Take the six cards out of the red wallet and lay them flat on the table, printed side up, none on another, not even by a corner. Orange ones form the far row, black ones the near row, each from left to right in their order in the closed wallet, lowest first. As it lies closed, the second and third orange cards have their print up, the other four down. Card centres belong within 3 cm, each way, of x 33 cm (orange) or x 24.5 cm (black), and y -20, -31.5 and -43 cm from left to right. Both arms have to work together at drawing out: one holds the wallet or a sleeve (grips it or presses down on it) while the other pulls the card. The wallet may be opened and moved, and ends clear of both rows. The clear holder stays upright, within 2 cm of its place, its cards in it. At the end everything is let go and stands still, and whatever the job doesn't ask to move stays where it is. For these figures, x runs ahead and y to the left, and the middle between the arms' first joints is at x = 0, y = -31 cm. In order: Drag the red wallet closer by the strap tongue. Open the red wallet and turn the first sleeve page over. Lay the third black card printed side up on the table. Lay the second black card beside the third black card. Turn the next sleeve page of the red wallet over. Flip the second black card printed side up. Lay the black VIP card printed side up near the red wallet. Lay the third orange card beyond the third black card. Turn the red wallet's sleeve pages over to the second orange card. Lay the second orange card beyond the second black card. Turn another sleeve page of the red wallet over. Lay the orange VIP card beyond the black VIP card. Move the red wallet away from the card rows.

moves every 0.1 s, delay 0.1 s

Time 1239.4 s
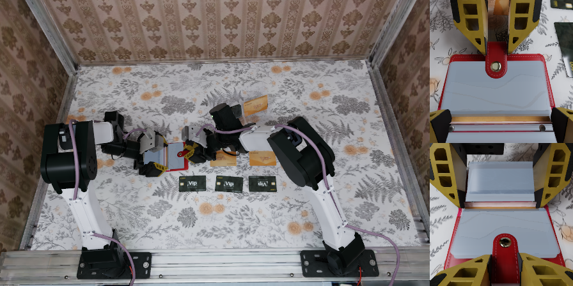C560 R469735376414550494494501600021 L455736374582556505508498400088

L494495503
L494495503
L495495502
L495494502
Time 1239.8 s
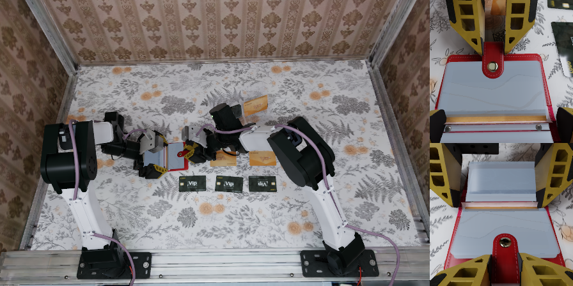C560 R469735376414550494494501600021 L455736374582557505507498400093

L495494502
L495494502
L495494502
L495494502
L496494502
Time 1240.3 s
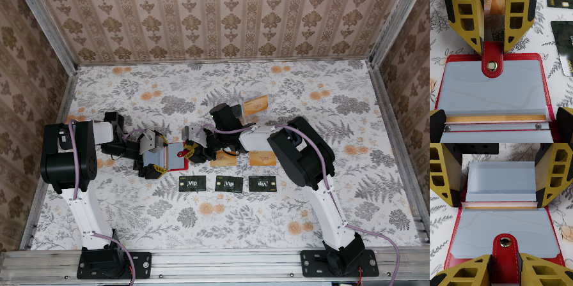C560 R469735376414550494494501600021 L455736374582557505507498400093

L497494503
L499495503
L500495504
L500494504
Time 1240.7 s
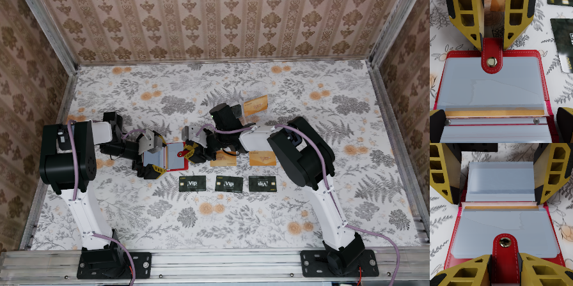C560 R469735376414550494494501600021 L454736374581558505508498400093

L500495504
L500495504
L500494504
L500494504
L500494504
L500493504
L500491504
L500492504
L500492505
L501492505
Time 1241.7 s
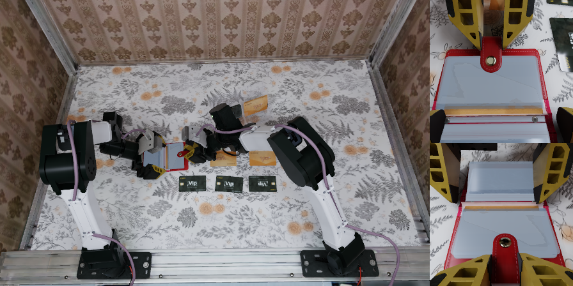C560 R469735376414550494494501600021 L454736373581559505508497400093

L501492505
L501492505
L501492505
L501492505
L501492505
L501492505
L502492505
L502494504
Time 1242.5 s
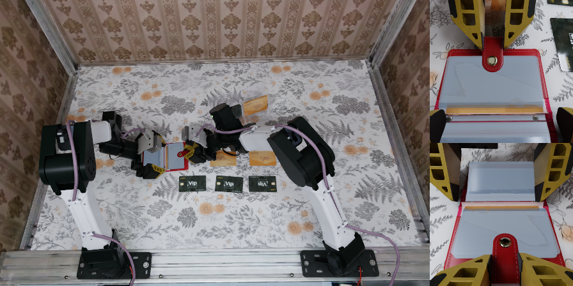C560 R469735376414550494494501600021 L453735374581559505508498400093

L502496502
L502497501
L502497501
L502497501
L502497501
L502497501
L502498501
L502498501
L502498501
L502498501
L502498501
L503500501500501497500
L503502501
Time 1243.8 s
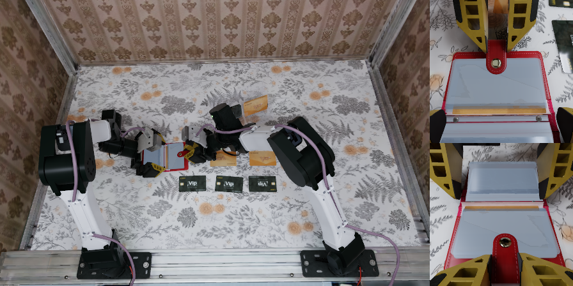C560 R469735376414550494494501600021 L453734375581558506508499400093

L503505501
L503509499498500498500
L503511498497500498500
L504512499497500498500
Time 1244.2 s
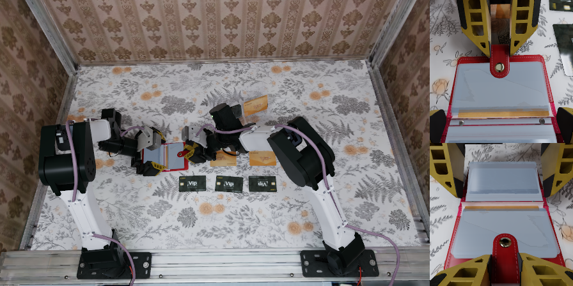C560 R469735376414550494494501600021 L454733375582557506507500400093

L504513499497500498500
L505513499
L505514499
L504513499
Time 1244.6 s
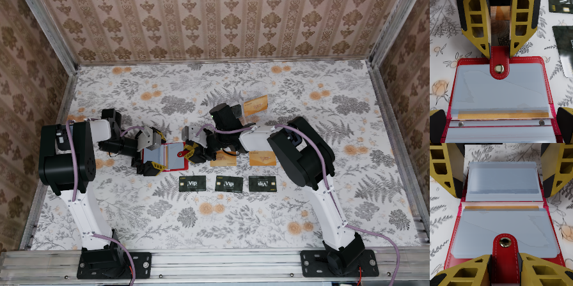C560 R469735376414550494494501600021 L454733375582556506507500400093

L503513499
L503513499
L503514499
L503514499
L503514499
L503514499
L503514499
L503511498
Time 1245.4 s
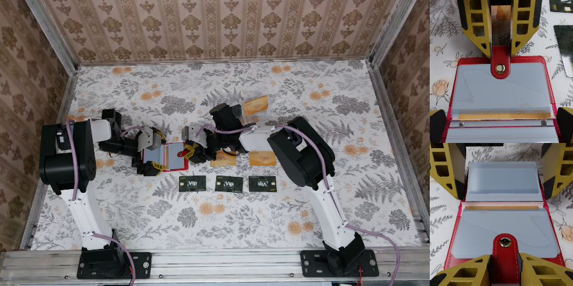C560 R469735376414550494494501600021 L454734376583556506507500400093

L503507498
L503503498
L502502497
L502502496
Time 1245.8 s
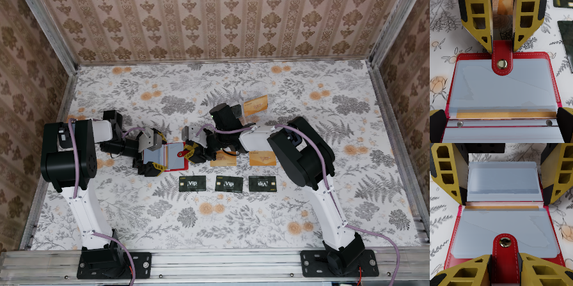C560 R469735376414550494494501600021 L454736376583556506508499400093

L502503496
L502503496
L502502496
L502503496
L502503496
L502502496
L502503496
L502502495
L503502495
L503502495
L503502494
L502502494
L502502494
L502502495
L502502495
L502502495
L502502495
L502502495
L502502495
L502502496
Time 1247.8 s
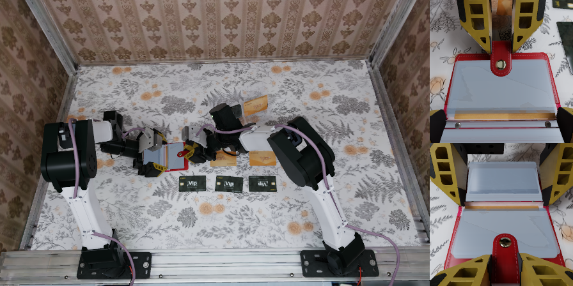C560 R469735376414550494494501600021 L455736376583555506508499400093

L501502497
L501502497
L501502497
L501502496
L501502496
L501502497
L500502497
L500502497
L500502497
L500502497499501502495
L500502496499501502495
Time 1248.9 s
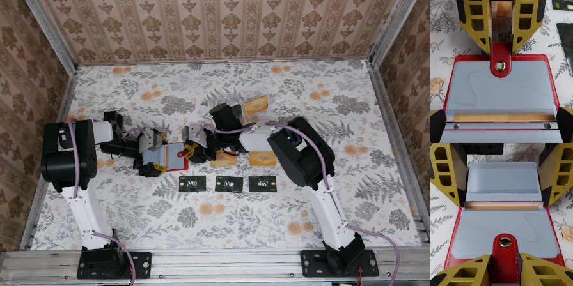C560 R469735376414550494494501600021 L455736376584555506508499400093

L500502496499501502490
L500502496499500502490
L499502497499500502491
L499502498
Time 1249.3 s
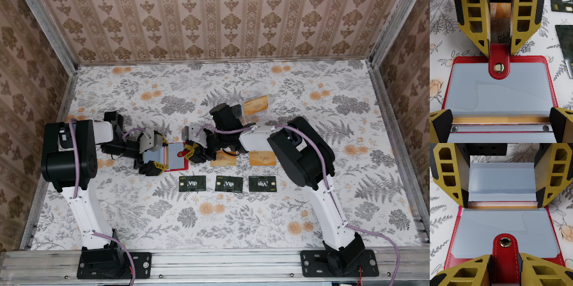C560 R469735376414550494494501600021 L455736375584554506508499400081

L499502497
L498502498
L498501498
L498501498
L498501498
L498502498
L498501498
L498501498
L498502498
L498502498
L498501498
L498501498
L498501498
L498501498
L498502498
L498501498
L499501498
L498501498499500502516
L498501498499500502516
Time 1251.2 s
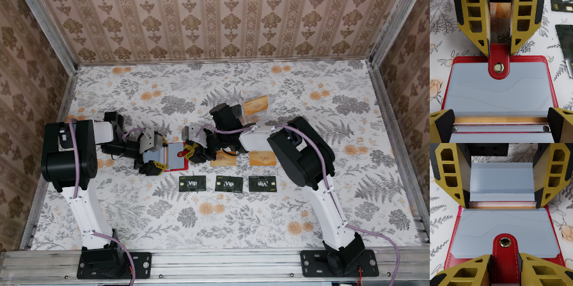C560 R469735376414550494494501600021 L455736375584554506508498400082

L498502498499500503510
L498503498499500503500
L498503498499500503500
L498502498
L497503499
L496504499
L496504499
L497503499
L497503499
L497504499
L497504499
L497503499
L497504499
L497504499
L496503499
L496503499
L497503499
L497504499
L497503499
L496504499
L497504499
L497503499
L497503499
L497504499
L496504499
L495498499499500503500
L494492500500500504500
L493490500499500504500
L492488500499500505500
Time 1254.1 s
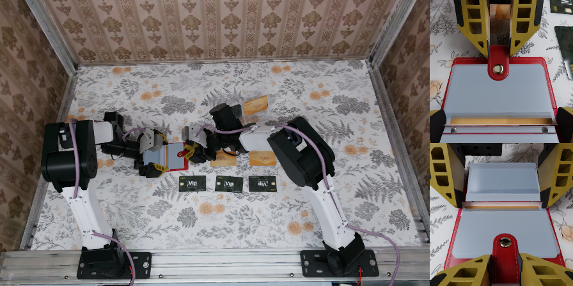C560 R469735376414550494494501600021 L455736375584554506508498400093

L492491502501500505500
L494495503502500504500
L495494505503500503500
L495494505503500503500
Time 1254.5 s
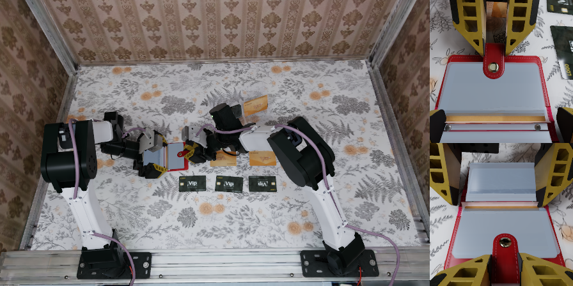C560 R469735376414550494494501600021 L455736374583555504508495400093

L494494505503500503500
L494494505503500503500
L494494505503500503500
L495494505503500503500
L495494505503500503500
L496495504503501503500
L496496505503501502500
L497498505503500502500
L498499505503500502500
L499501505503500502500
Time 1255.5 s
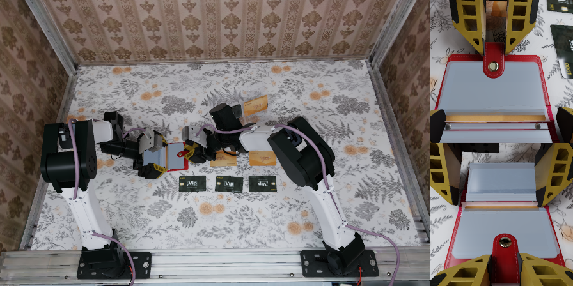C560 R469735376414550494494501600021 L455736374583556504508495400093

L499502505503500502500
L499504505503500502500
L499504505503500502500
L499504505503500502500
L499504505503500502500
L499504505503500502500
L499504505503500502500
L499504504
L499504502
L500502499
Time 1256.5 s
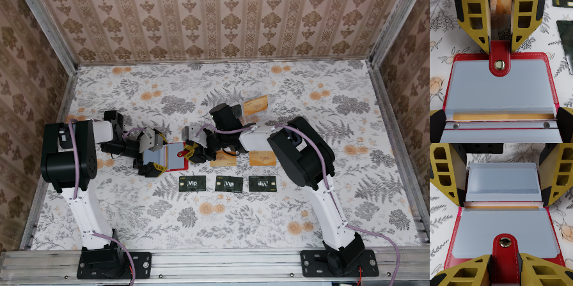C560 R469735376414550494494501600021 L455736375582557506508499400094

L500502499
L500502499
L500502499
L500502499
L500502499
L500502499
L500502499
L500502499
L500502499
L500502499
L500502499
L500502499
L500502499
L500502499499500500495
L500502499499500500495
L500502498499500500495
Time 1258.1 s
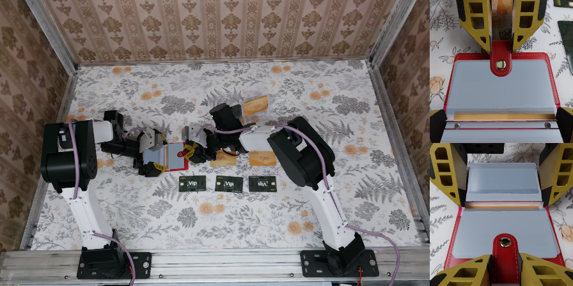C560 R469735376414550494494501600021 L455736376582557506509499400091

L500502497499500500495
L500502497499500500495
L500502497499501500495
L500501497
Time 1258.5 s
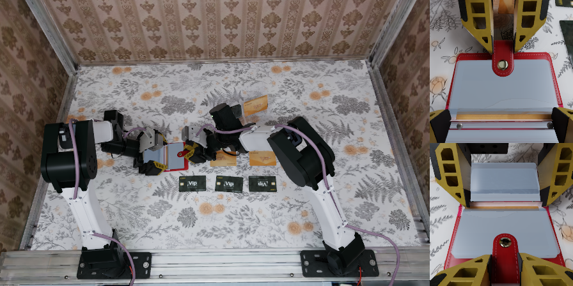C560 R469735376414550494494501600021 L455736376582557507509500400085

L500501496
L500501496
L500501496
L500501496
L500501496
L500501496
L500501496
L500501496
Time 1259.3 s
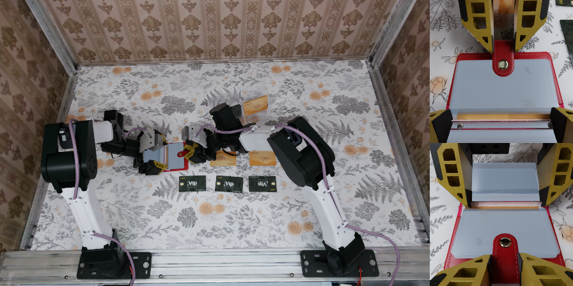C560 R469735376414550494494501600021 L455736376582557507508500400083

L500501497
L500501497
L500501498
L500501498
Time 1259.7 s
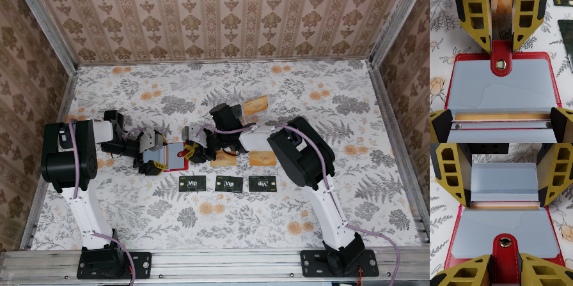C560 R469735376414550494494501600021 L455736376582557506508500400083

L500501498
L500501498
L500501498
L500501498
L500501498
L500501498
L500501498
L500501498498499500512
L500501498498499500512
L499497497498499500507
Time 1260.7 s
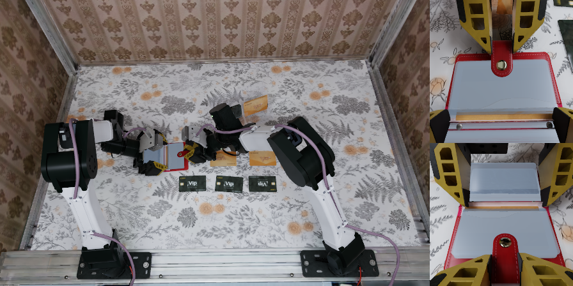C560 R469735376414550494494501600021 L455736376582557506508499400090

L498492498
L497488498
L496484498
L497488498
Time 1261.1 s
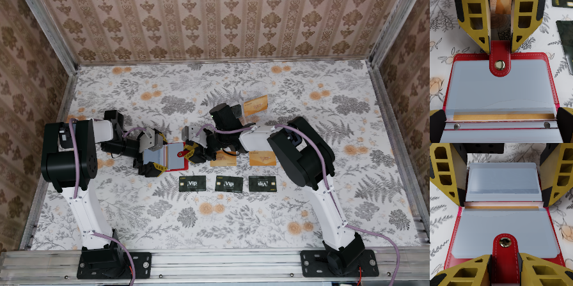C560 R469735376414550494494501600021 L455736375582557505507498400094

L499492498
L500492499
L499492499
L499492499
L499492499
L499492499
L499492499
L499492499
L499493499
L500493499
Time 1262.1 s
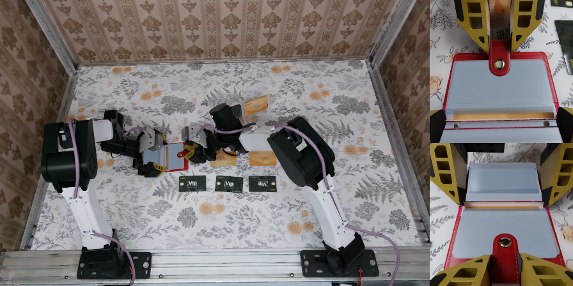C560 R469735376414550494493501600021 L454736375582558505507498400094

L501495499
L502497503
L502499506503499499500
L503500507504499499500
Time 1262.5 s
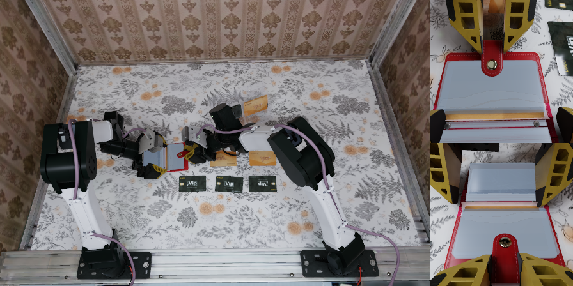C560 R469735376414550494493501600021 L455736373582558503507495400094

L503502508504499499500
L503503508504499499500
L503503508503499499500
L503503508503499500500
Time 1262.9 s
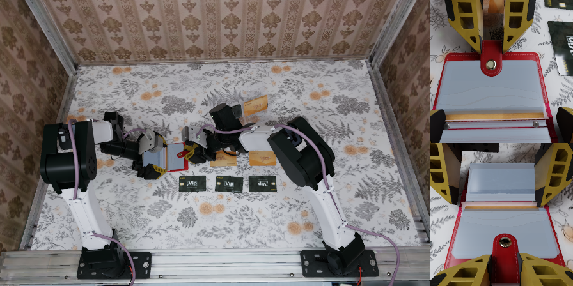C560 R469735376414550494493501600021 L455736373582558503507496400094

L503503508503499500500
L503503508503499500500
L503503508503499500500
L503503508503499500500
L503503508503499500500
L502503508503499500500
L502503508504500500500
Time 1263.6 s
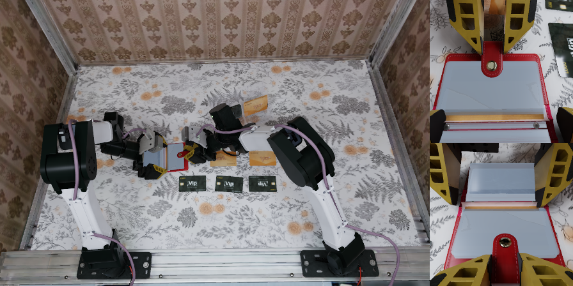C560 R469735376414550494493501600021 L455736373582557504508495400094

L502503508504500501500
L502503508504500501500
L502503508504500501500
L502503508504500501500
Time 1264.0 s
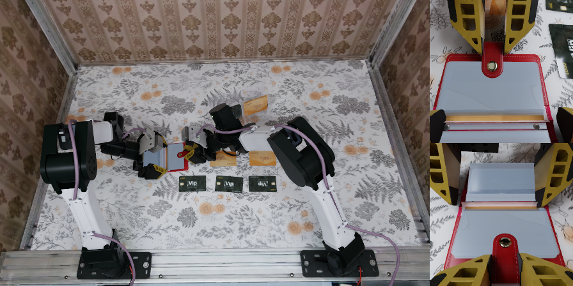C560 R469735376414550494493501600021 L455736373582557504509494401094

L501503508504501501500
L501504507504501501500
L501504507505501501500
L501503508505501501500
L501504507505501501500
L501504508505501501500
L501504507504501501500
L501503508505501501500
L500499507505501501500
L499494506504501501500
L498491506504501501500
L497489506505501501500
L498492506505501501500
L498495507505501501500
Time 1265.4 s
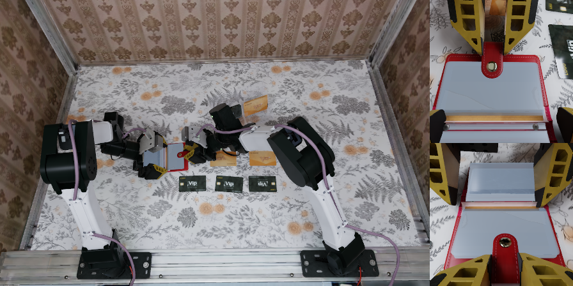C560 R469735376414550494493501600021 L455736373582557504509494401094

L498495508505501501500
L498495508505501501500
L498495508505501501500
L498495508505501501500
L498495508505501501500
L498495508505501501500
L499495508505501500500
L499495507504501500500
L500495505503500499500
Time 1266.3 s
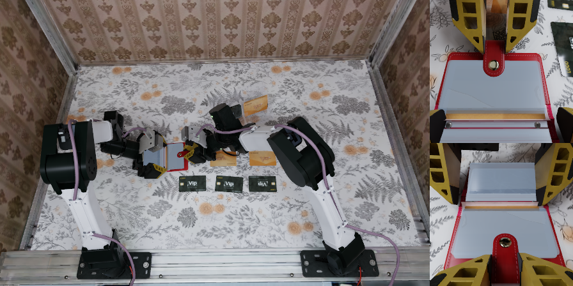C560 R469735376414550494494501600021 L454736374581558504509495400094

L501495504503500498500
L501495503503500498500
L501495503503500498500
L501495503503500498500
L501495503503500498500
L501495503503500498500
L501495503503500498500
L501495503503500498500
L501495503503500498500
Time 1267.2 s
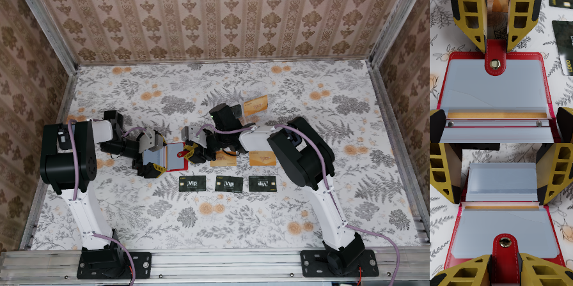C560 R469735376414550494494501600021 L454736374581559504509496400094

L501496503
L501497502
L502498501
L502498501
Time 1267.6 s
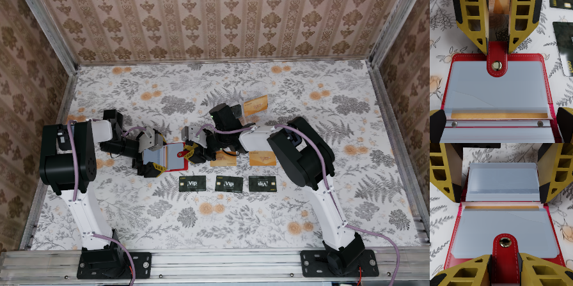C560 R469735376414550494494501600021 L454735375581559505509497400094

L502498501
L501498501
L502498501
L502499501
L502499500
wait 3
L502500500
L502501500
L503503500
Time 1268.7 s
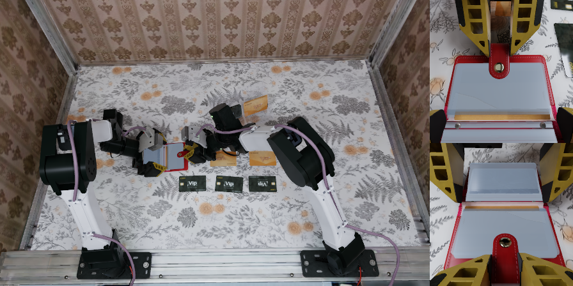C560 R469735376414550494494501600021 L455735375581558506508498400094

L503504499
L503505498
L504506497
L504506497
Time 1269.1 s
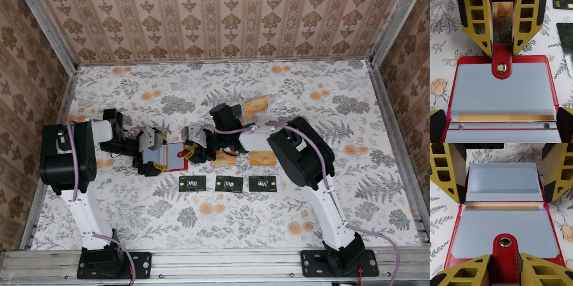C560 R469735376414550494494501600021 L455735376581558507508500400094

L504506497
L505506497497500499500
L504506497496500499500
L504506496496500499500
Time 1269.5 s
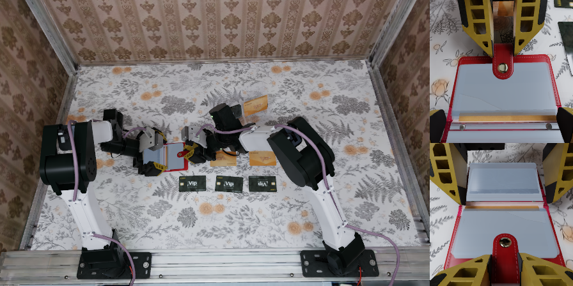C560 R469735376414550494494501600021 L455735376581558508508502400094

L504506496496500499500
L504506496496500500500
L504506496496500500500
L503506496496500500500
L503506496496500500500
L503506496496500500500
L503506496496500500500
L503506496496500500500
L503506496496500500500
L502506497496500500500
L501506497496499500500
L500506498496499500500
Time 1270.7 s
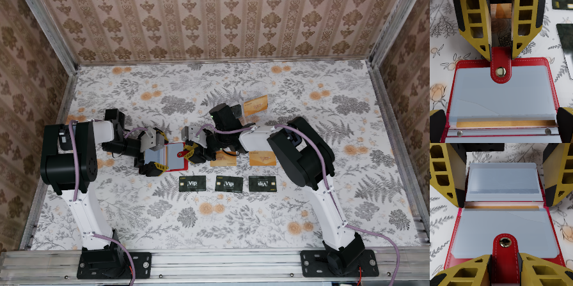C560 R469735376414550494494501600021 L456735376582557507507501400094

L500506498496499500500
L500506498496499500500
L500506498497499500500
L500506498497499500500
L500506498497499500500
L500506498497499500500
L500506498497500500500
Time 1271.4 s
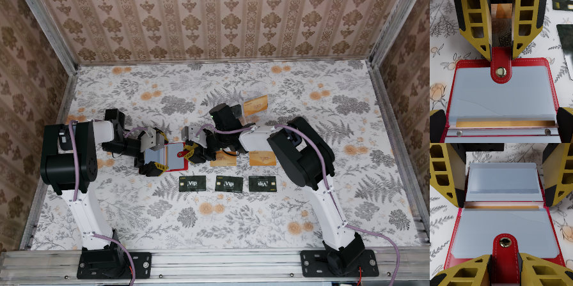C560 R469735376414550494494501600021 L456735376582557507508501400094

L500507497497500500500
L499508497497500500500
L499509497496500500500
L499510497496500501500
L499510497496500501500
L499510497496500501500
L499509497496500501500
L499509497496500501500
L498508497497500501500
L499508497497500501500
L499508497497500501500
L499508497497500501500
L499508497497500501500
L499508497497500501500
L499508497497500501500
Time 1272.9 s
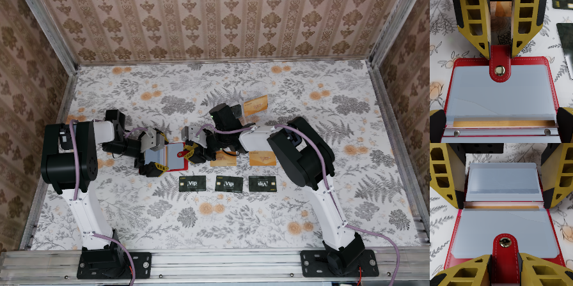C560 R469735376414550494494501600021 L456736375582557506508499400094

L499506498
L499506498
L498506498
L498506498
L499506498
L499506498
L498506498
L498506498
L499506498
L499506498
L498506498
L498506498
L498506499498500502500
L497506499498499502500
L497506499498499502500
L497506499
L497506499
L497506499
L497505499
L498505499
L498505499
L497505499
L497505499
L498505499
L498505499
L498505499
L498505499
L498505499
L497505499
L498505499
L498505499
L498505499499500502495
L498505499498500502495
L498505499498500502495
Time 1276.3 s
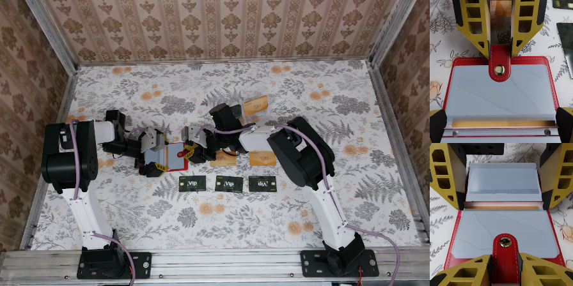C560 R469735376414550494494501600021 L456736375582557506508499400091

L497505498498500502495
L497505498498500503495
L497505498498500503495
L497505498498500503495
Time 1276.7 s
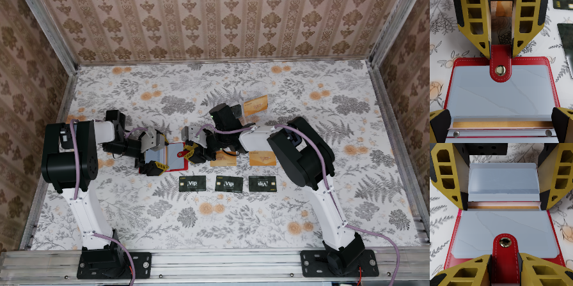C560 R469735376414550494494501600021 L456736376582557506508499400085

L497505497498500503500
L497505497498500503500
L497505497498500503500
L497505497498500503500
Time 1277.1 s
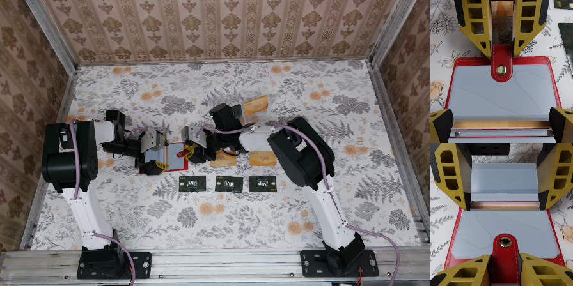C560 R469735376414550494494501600021 L456736376582557506508499400081

L497505497498500503500
L497505497498500503500
L497505497498500503500
L497505497498500503500
L498504497
L498504497
L498504497
L498504497
L498504497
L498504497
L498504497
L498503497
L498503497
L498503497
L498503497498500502513
L498503497498500502514
L498502498499500502509
L498500499
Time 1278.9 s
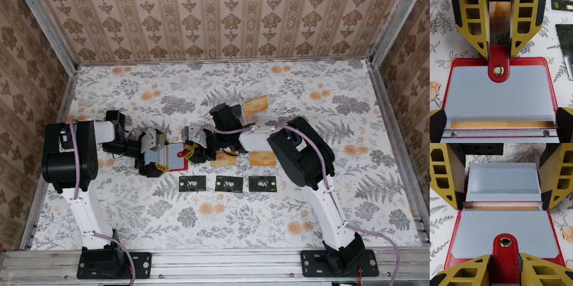C560 R469735376414550494494501600021 L456736375582557505508498400093

L498498499500500501500
L498495499
L498494499500500500500
L499493499
L499493499
L499493499
L499493499
L500493499
L500493499
L500493499
L500493498
L500493499
L500493499
L500493499
L500493499
L500494499
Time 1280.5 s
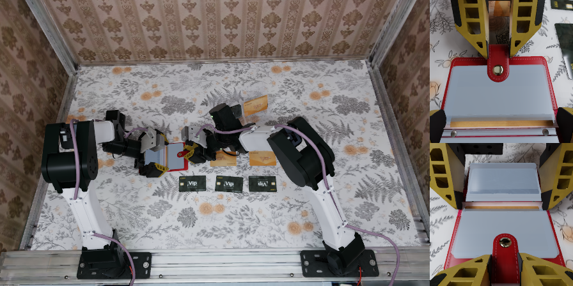C560 R469735376414550494494501600021 L456736375582557505507498400094

L500494499
L500494499
L500494499
L500494499
L500494499
L500494499
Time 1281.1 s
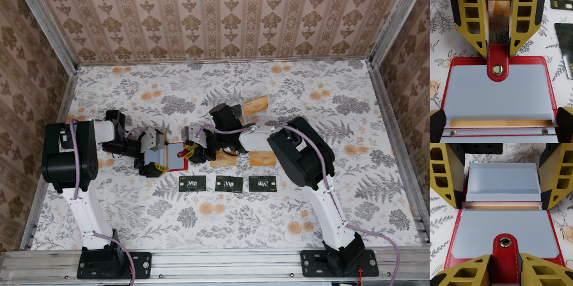C560 R469735376414550494494501600021 L456736375582557505507498400094

L500494499
L501495500
L501495501
L501495502502500498500
